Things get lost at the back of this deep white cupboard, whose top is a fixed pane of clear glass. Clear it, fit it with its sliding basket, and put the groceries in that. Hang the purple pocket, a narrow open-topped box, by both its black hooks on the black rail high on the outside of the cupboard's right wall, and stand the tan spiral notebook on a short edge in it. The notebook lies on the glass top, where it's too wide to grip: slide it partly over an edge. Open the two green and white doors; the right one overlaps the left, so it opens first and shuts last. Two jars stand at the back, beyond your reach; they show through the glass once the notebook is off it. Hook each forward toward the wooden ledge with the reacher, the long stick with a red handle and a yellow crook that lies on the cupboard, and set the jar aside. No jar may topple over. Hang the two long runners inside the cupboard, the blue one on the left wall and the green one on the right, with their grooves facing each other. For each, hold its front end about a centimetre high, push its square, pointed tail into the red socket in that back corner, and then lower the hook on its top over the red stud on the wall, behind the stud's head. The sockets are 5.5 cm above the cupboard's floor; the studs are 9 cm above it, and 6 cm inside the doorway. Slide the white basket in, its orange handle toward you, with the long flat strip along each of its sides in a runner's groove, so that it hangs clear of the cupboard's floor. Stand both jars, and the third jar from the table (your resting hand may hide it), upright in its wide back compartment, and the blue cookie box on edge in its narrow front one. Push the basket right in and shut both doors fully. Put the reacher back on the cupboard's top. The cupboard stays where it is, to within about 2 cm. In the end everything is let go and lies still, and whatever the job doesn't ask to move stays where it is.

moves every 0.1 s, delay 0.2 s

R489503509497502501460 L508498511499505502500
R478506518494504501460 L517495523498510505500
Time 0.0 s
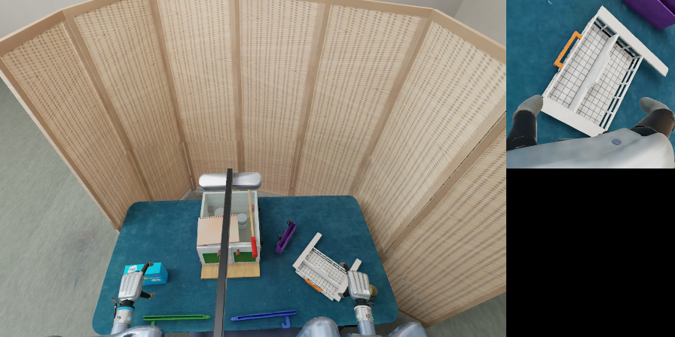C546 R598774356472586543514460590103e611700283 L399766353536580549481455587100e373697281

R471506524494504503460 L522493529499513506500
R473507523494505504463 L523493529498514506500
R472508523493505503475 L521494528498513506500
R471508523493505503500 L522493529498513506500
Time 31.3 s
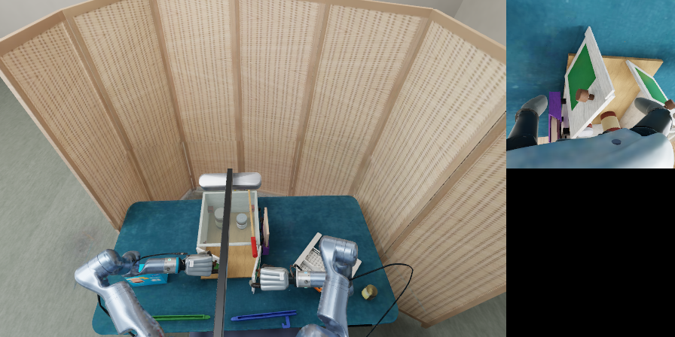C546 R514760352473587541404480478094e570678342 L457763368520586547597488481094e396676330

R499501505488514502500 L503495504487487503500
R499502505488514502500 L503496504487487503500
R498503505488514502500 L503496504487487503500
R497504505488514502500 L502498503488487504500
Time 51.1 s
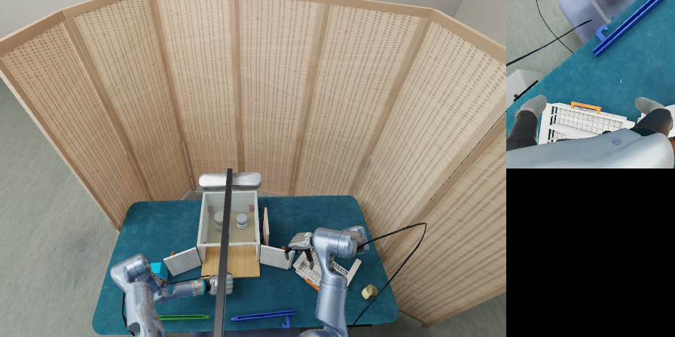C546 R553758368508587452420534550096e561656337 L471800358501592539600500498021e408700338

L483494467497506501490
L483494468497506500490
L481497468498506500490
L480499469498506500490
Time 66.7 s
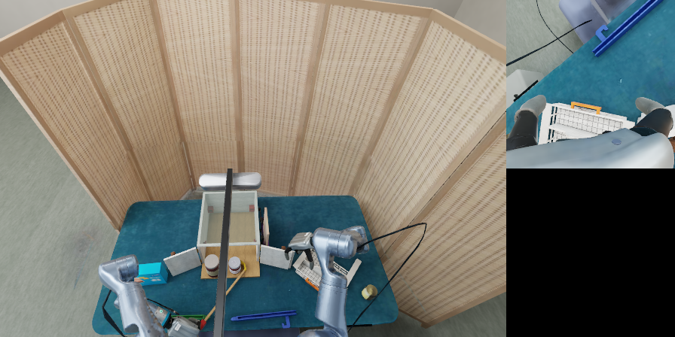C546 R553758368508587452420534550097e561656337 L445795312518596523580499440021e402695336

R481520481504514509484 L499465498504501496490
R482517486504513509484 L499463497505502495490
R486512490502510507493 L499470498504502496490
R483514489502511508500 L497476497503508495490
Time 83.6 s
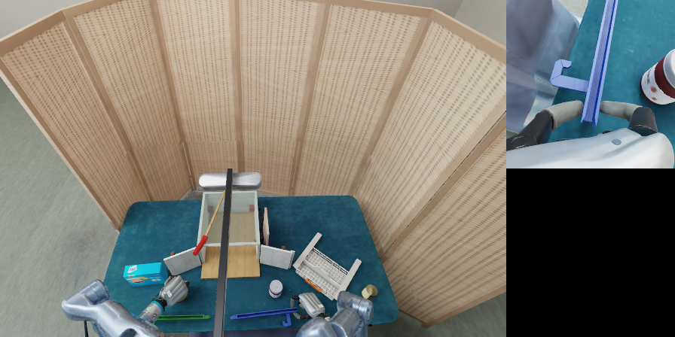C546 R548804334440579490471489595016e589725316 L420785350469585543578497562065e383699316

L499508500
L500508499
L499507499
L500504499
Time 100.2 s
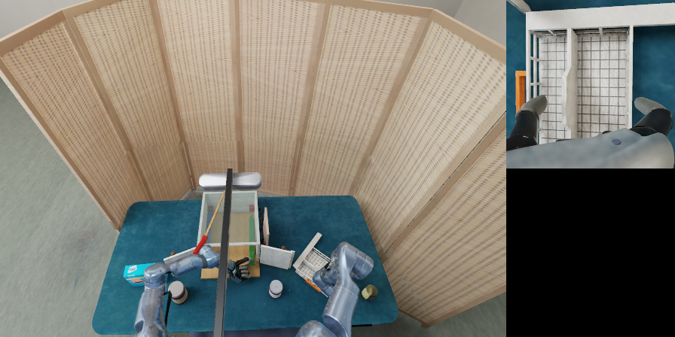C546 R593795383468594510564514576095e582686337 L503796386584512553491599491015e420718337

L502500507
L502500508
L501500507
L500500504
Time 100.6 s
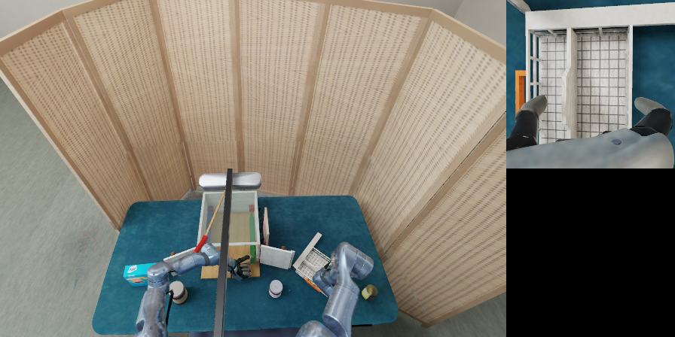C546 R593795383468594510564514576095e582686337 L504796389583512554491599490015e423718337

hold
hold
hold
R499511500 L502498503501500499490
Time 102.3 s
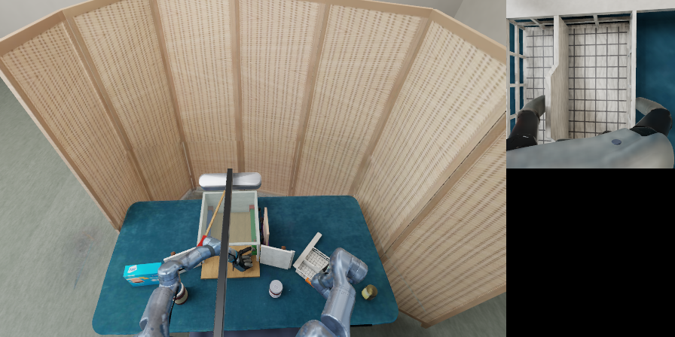C546 R594806384467594510564514576092e581696337 L506796399583509555493600493015e432719338

R500492500 L500504501
R501486500
R502482503
R502488504
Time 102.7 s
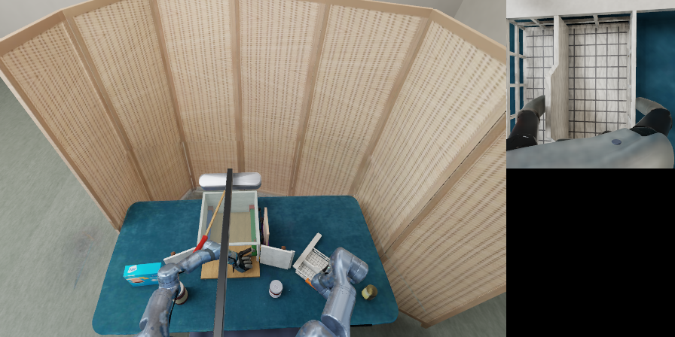C546 R593805383467594509564515575092e582695337 L506799399583507555493600497015e431721337

R501491503
R501490502
R502489503 Le500495503
R501490504 Le500494503
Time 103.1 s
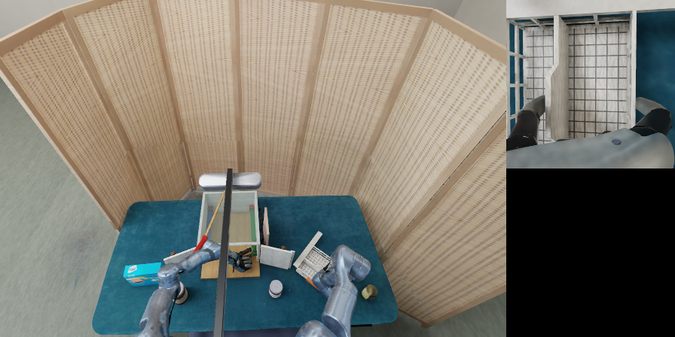C546 R594801383467594509564515576092e582691337 L506799399583507555493600497015e431721337

R501490503
R501490503
R501492503
R501494503
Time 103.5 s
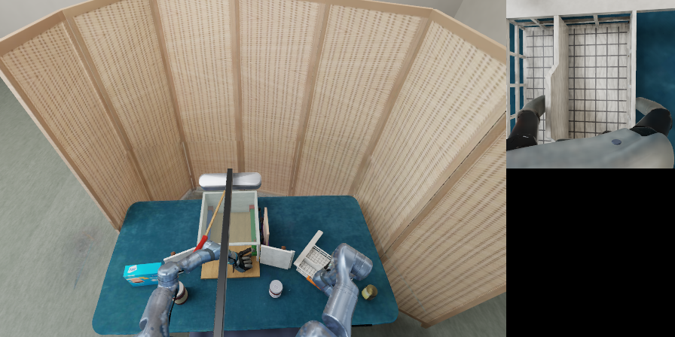C546 R594798383467594509564515576092e582688337 L506799399583507556493600497015e431720338

R501496503
R501497503
R501498503
R501498503
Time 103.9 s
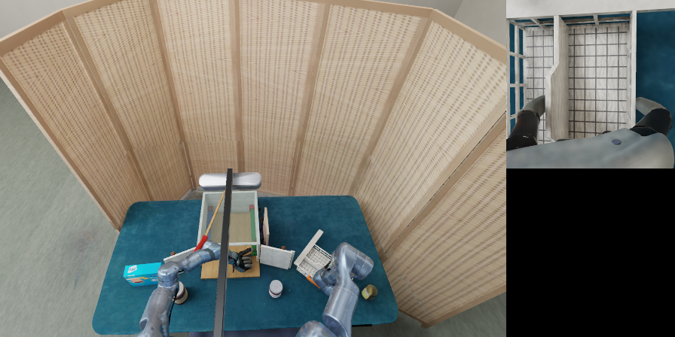C546 R594797383467594509564515575092e582687337 L506799399583507555493600497015e431720338

R501497503
R501498503
R501498503
R500498503
R500498502
R500498502
R500498502
R500498503
R500498503
R504492490501500493490 L500500500500500500514
R508486476502501487490 L500500500500500500514
R506484468501501485490 L500500500500500500512
R504483469501501484490 L500501500500500500505
R499483471499501485490 L488500492
R495484469497502487490 L476500483
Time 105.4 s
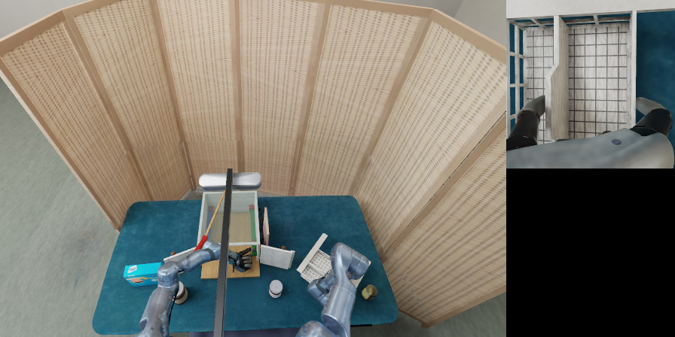C546 R596792373483598512566502575092e579690339 L506799399583507555493600497020e430719338

R488484472496503490490 L474497472
R483485473495503491490 L481493467
R478486476494502493490 L485490464
R477486476493502495490 L484490465499502501500
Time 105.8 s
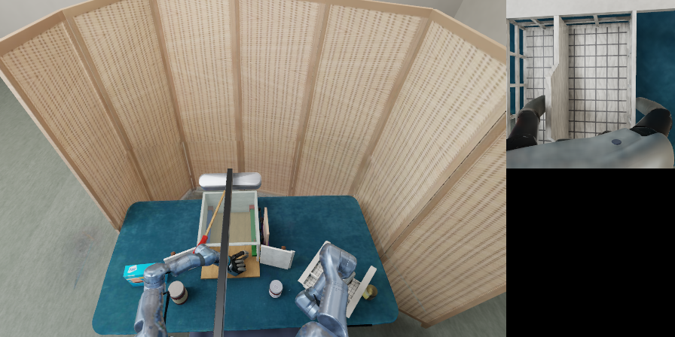C546 R594786362499600508568495573092e574694342 L497798395582507557493600498021e420719336

R474486479493502497490 L481490469499504506540
R473487480492501497490 L478491471500506511540
R471488482492501499490 L473491476501507515540
R471488483492500500490e467486508 L472491477500508518536
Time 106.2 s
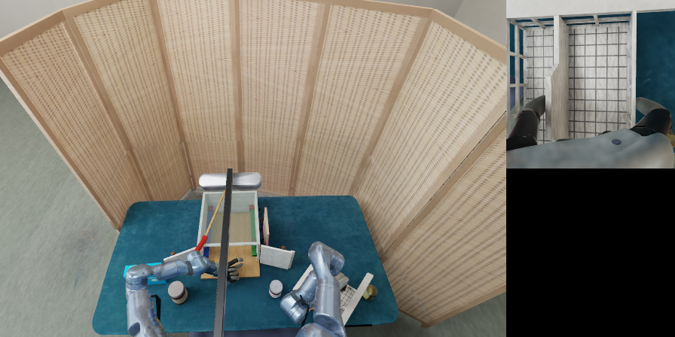C546 R584780351508600497570497571092e564696345 L489793382583512555487599498047e407712334

R470488484492500501490e465480508 L471490481501509519525
R468488484491499501490 L471490483501509519511
R467489486491498502490 L469491484501508520505
R468488488491498503490 L469491485501507520500
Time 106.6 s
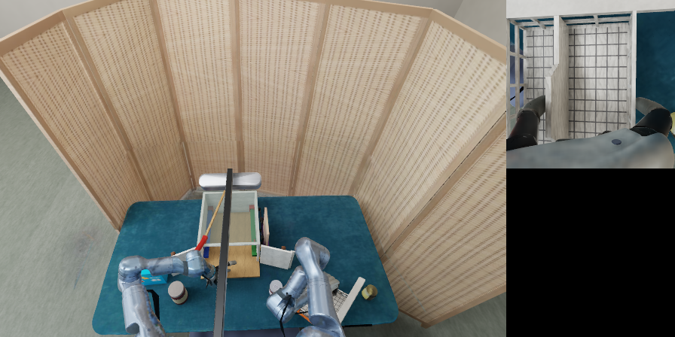C546 R572775343508599486570505571092e552692347 L477788374583532547463593501088e405701337

R468488490492498505490e479470499 L469491486502507520500
R466488491492497506490e480467498 L469491487502508519500
R465489492492495507490 L468490488502508519500
R465490494493495507490 L466490488502507520500
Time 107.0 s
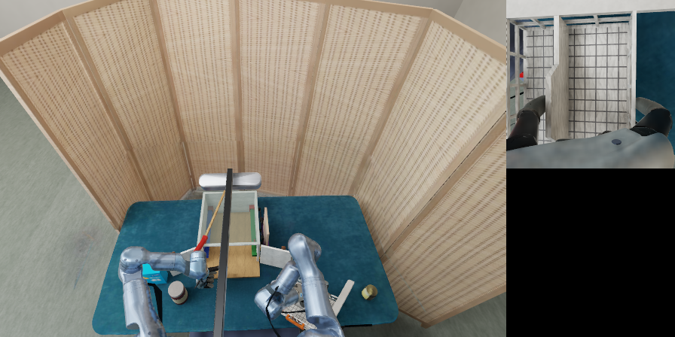C546 R560771338504596473567517572092e545684347 L465784369575553540440580507089e409691340

R464491497493493508490 L467490488502507520500e513491505
R463492499493492510490 L466490488502508520500e512494504
R462493501495491511490 L466491487501507519500
R462494503496491511490 L466491487501507519500
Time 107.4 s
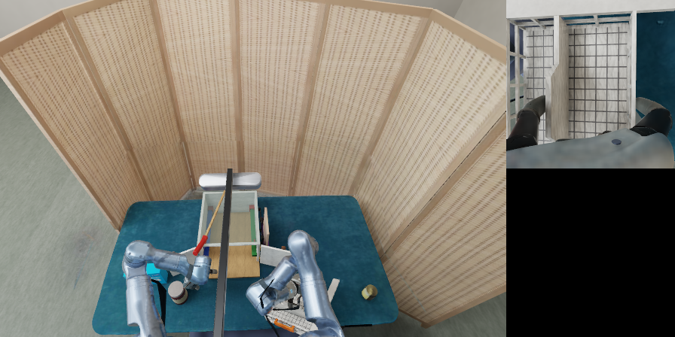C546 R548767335500593463559530575092e542676346 L454781365563569535423563514089e413686342

R462496505496490511490 L466492487501507519500
R462498507497490512490 L466493487500507519500
R463502508499490512490 L465495487500508519500
R464505510500490511490 L464496488500508518500
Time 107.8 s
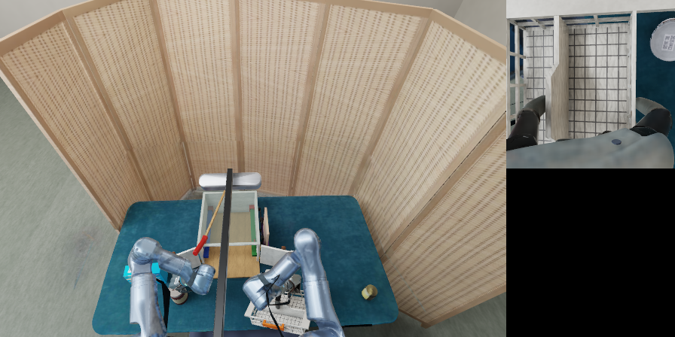C546 R531765336492589455541545580092e545671345 L439776359544585530411538524089e419684344

R464508511501491510490 L463499489499508518500
R464511511502492510490 L463501492499508518500
R467513510503492509490 L463504494499508518500
R469515510504493508490 L463506495499509518500
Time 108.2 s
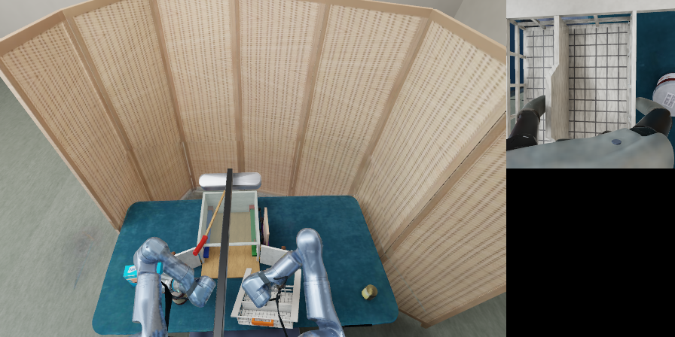C546 R517767340485587453523549584092e545672345 L425775355524594526407515534089e424686345

R469517510504494507490 L462508497499509517500
R469518510505494506490 L461509499498509517500e512517500
R469519510506495506490 L475505499499505511500e513507501
R470520509506496506490 L492501500500501504500
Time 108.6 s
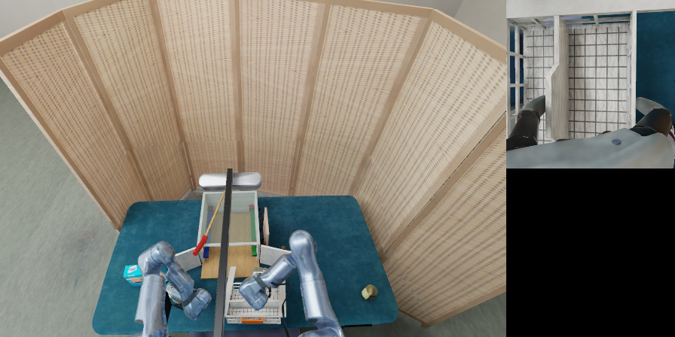C546 R504774344480588457509546588092e541678346 L411778353505597522411494546089e428693346

R471521509506497505490
R471521509506497504490
R471521508507497504490
R472520508507497504490e482527494 Le508496501
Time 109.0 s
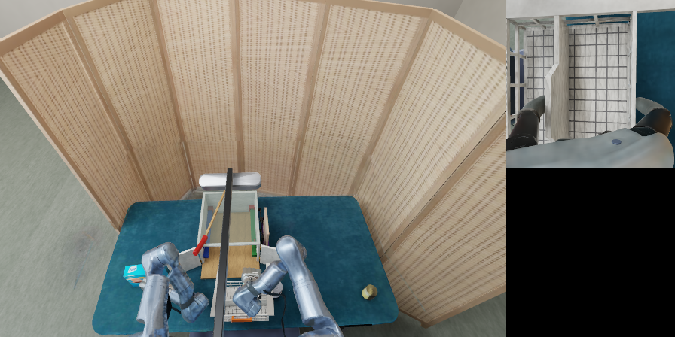C546 R494781347475589462503539592092e535686346 L407778353499598522413489548089e430695346

R483513505504498502490e491518496 Le509495501
R487511506503499502490
R486512506504500502490
R484512504504499502490
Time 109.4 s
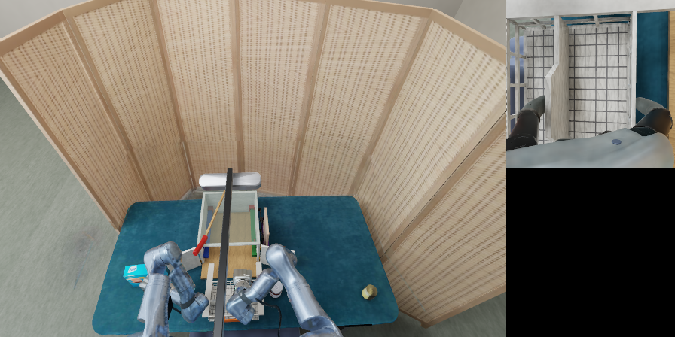C546 R483789350472591469498532595092e527696343 L407779353499598521413489548089e433693346

R488509503503499501490
R493507506504499501490
R496506507504499501490
R498505506503500500490
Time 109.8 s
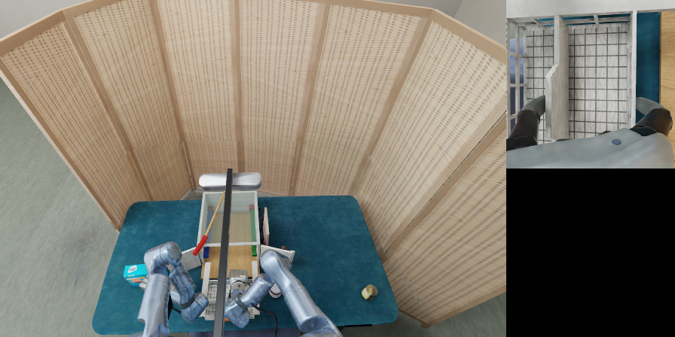C546 R479793352470592474497527596092e524700341 L407779353499598521413489548089e433693346

R498505506503500500490
R498505505503500500490 Le505497500
R499504506503500500490 Le505497500
R498503506503500501490
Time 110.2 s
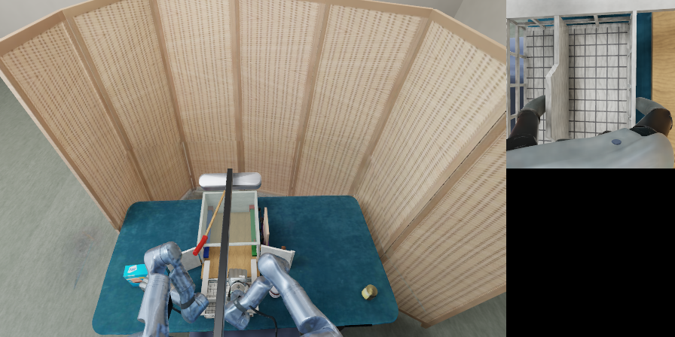C546 R478795354470592477496523597092e522702340 L407779353499598521413489548089e433693346

R498502504
hold
hold
hold
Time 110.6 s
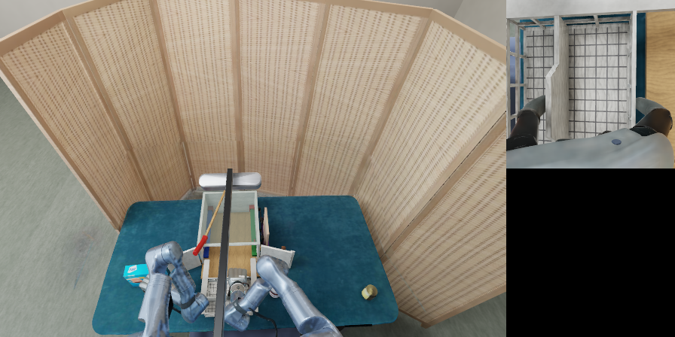C546 R478797356469593480496520598092e521704339 L407779353499598521413489548089e434693346

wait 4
R501501504501499499490
R502503507503499499490
R501503509
R500503509502500500490
R499502511
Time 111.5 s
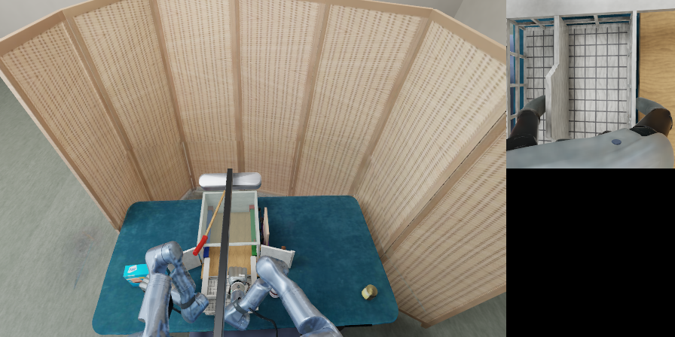C546 R478797358470594482496517598092e521705339 L407779353499598521413489548089e434693346

R499502510502499500490
R500502512
R500502515
R500500518
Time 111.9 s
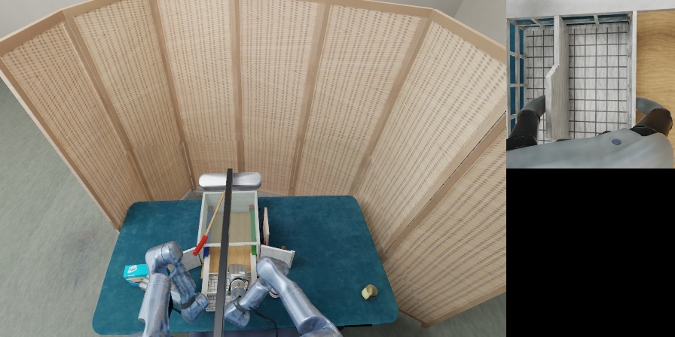C546 R478798362470594485495515599092e522705339 L407779353499598521413489548089e434693346

R500500519
R500500518501500500490
R500500516
R499500512
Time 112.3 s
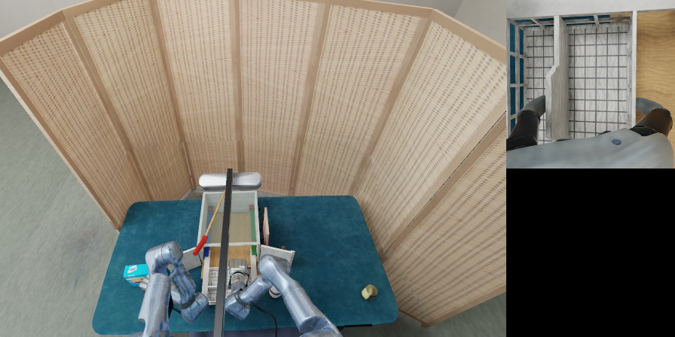C546 R478799369470594485495514599092e523704340 L407779353499598521413489548089e434693346

R499499508
R500500506
R500500507
R500499508e498495500
